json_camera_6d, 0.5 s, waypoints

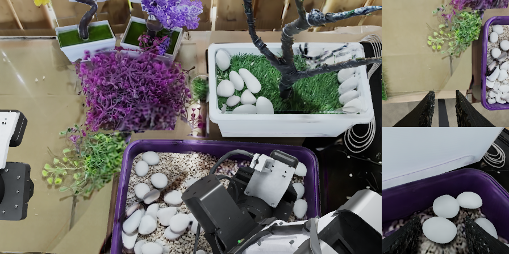R 136 85 794, 42 -45 79, 88 40 -24, 53. L -228 82 625, 12 11 99, 99 3 -13, 26. Camera 762, 0 -46 -89
{"right": {"position": [0.136, 0.085, 0.794], "rotation": [0.206, -0.796, -0.569, 0.883, 0.402, -0.242], "gripper": 0.053}, "left": {"position": [-0.228, 0.082, 0.625], "rotation": [0.042, -0.993, 0.107, 0.992, 0.029, -0.126], "gripper": 0.026}}

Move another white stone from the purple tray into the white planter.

{"right": {"position": [0.133, 0.085, 0.796], "rotation": [0.211, -0.809, -0.548, 0.893, 0.388, -0.229], "gripper": 0.054}, "left": {"position": [-0.228, 0.082, 0.625], "rotation": [0.042, -0.993, 0.107, 0.991, 0.029, -0.127], "gripper": 0.026}}
